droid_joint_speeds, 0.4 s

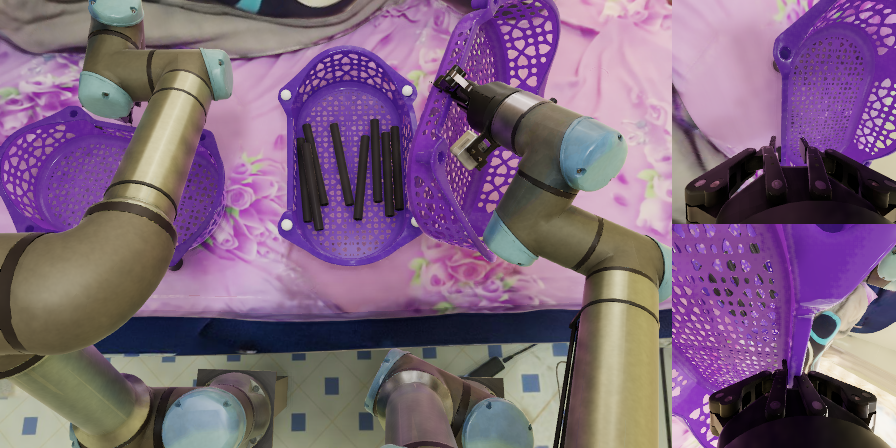R joints 65 -103 126 -151 -49 23, 551 -141 349, 68 42 -60, 24 65 72, 5. L joints 92 -67 93 -114 -71 -77, 599 471 151, -7 33 -94, -98 17 13, 40. Camera 121 13 1039, 26 2 -96, 3 -100 -2

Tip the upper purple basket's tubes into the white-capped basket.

[0.00, 0.27, -0.04, -0.25, -0.88, 0.10, 1.00, 0.00, 0.00, 0.00, 0.00, 0.00, 0.00, 0.55]
